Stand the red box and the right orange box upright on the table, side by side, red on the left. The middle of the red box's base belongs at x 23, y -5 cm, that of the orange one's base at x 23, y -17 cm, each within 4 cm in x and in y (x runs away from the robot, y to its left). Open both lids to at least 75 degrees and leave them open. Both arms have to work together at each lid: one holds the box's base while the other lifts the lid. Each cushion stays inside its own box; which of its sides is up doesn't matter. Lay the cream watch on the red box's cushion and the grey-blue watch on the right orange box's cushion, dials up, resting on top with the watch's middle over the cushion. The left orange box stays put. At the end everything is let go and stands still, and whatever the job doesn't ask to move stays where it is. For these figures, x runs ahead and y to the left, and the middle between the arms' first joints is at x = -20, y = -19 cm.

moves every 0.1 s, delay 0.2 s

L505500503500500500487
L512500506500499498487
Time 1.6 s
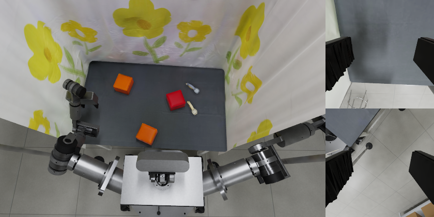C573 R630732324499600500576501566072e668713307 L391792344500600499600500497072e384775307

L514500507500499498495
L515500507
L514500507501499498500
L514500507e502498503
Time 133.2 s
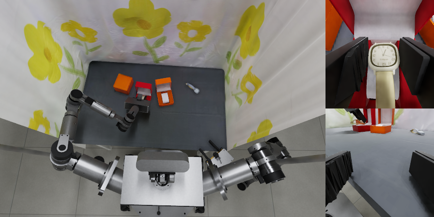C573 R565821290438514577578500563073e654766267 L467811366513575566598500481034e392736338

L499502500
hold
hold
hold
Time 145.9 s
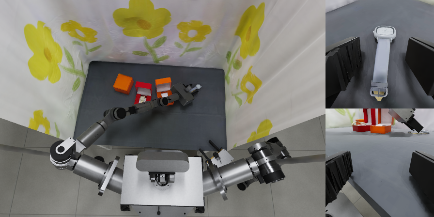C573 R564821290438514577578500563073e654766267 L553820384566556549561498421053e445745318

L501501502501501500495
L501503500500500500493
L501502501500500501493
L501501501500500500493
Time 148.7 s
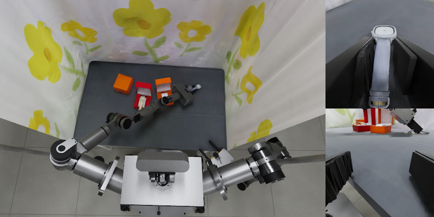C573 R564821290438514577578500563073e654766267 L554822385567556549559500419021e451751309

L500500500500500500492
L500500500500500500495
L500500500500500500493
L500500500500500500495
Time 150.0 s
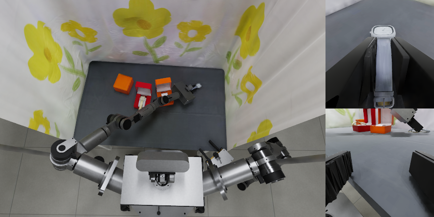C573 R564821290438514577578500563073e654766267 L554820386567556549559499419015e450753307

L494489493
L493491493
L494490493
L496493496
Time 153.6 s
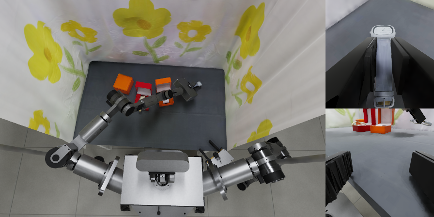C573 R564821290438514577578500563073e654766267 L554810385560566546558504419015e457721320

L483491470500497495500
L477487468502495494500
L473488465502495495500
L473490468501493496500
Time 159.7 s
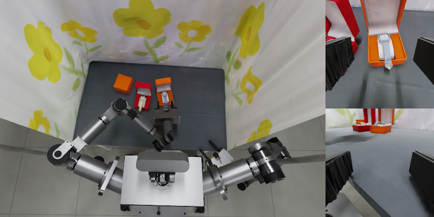C573 R564821290438514577578500563073e654766267 L503793348495561579600501505072e449727324

L498491490
L499495494499501499500
L500498496
Le501495500
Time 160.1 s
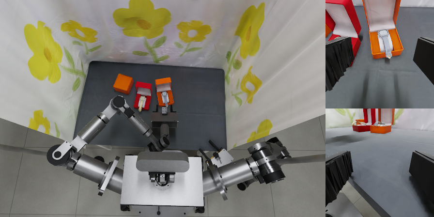C573 R564821290438514577578500563073e654766267 L502788342500564577600501500072e448724326

Le502495500
hold
hold
hold
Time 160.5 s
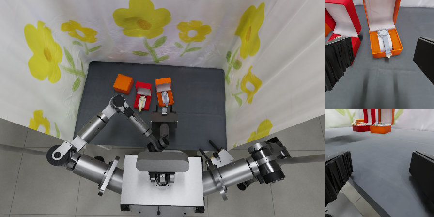C573 R564821290438514577578500563073e654766267 L502787341500564577600501500072e448723326

hold
hold
hold
hold
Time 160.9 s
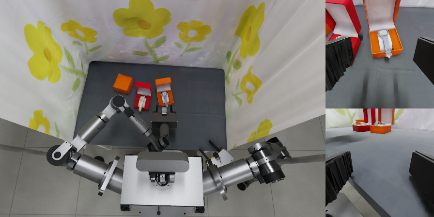C573 R564821290438514577578500563073e654766267 L502787341500564577600501500072e448723326

hold
hold
hold
hold
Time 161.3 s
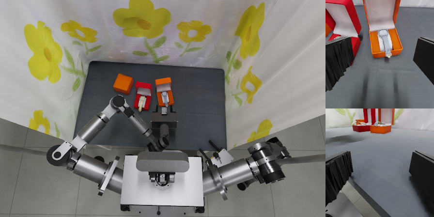C573 R564821290438514577578500563073e654766267 L502787341500564577600500500072e448723326

hold
hold
hold
hold
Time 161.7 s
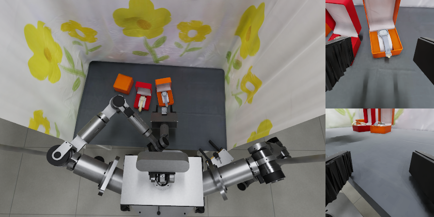C573 R564821290438514577578500563073e654766267 L502787341500564577600500500072e448723326

done
